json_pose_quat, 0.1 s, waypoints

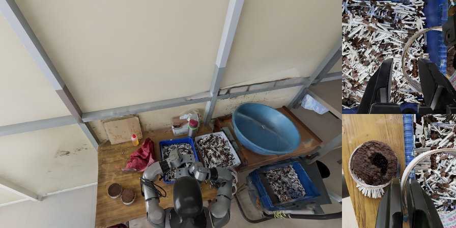R 223 -14 108, -2 34 -94, 100 3 -1, 4. L 298 -14 120, 1 -34 -94, -100 -3 0, 28. Camera -126 78 1079, 67 -2 -74, -3 -100 0
{"right": {"position": [0.223, -0.014, 0.108], "rotation": [0.126, -0.685, -0.708, -0.115], "gripper": 0.004}, "left": {"position": [0.298, -0.014, 0.120], "rotation": [0.120, 0.706, -0.687, 0.122], "gripper": 0.028}}

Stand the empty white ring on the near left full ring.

{"right": {"position": [0.222, -0.014, 0.108], "rotation": [0.127, -0.687, -0.706, -0.117], "gripper": 0.000}, "left": {"position": [0.298, -0.018, 0.112], "rotation": [0.117, 0.708, -0.686, 0.124], "gripper": 0.000}}
